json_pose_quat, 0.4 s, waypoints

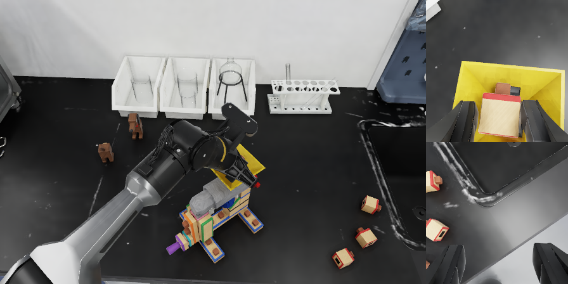R 236 -436 189, 46 -25 -86, -50 -87 -2, 50. L 394 0 245, 49 -35 -80, -68 -72 -11, 32. Camera -1 24 766, 65 3 -76, 5 -100 0
{"right": {"position": [0.236, -0.436, 0.189], "rotation": [0.062, 0.930, -0.251, 0.262], "gripper": 0.050}, "left": {"position": [0.394, 0.000, 0.245], "rotation": [0.069, 0.874, -0.367, 0.310], "gripper": 0.032}}

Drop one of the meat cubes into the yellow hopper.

{"right": {"position": [0.237, -0.435, 0.192], "rotation": [0.059, 0.929, -0.251, 0.267]}, "left": {"position": [0.390, 0.000, 0.244], "rotation": [0.073, 0.874, -0.370, 0.307], "gripper": 0.000}}
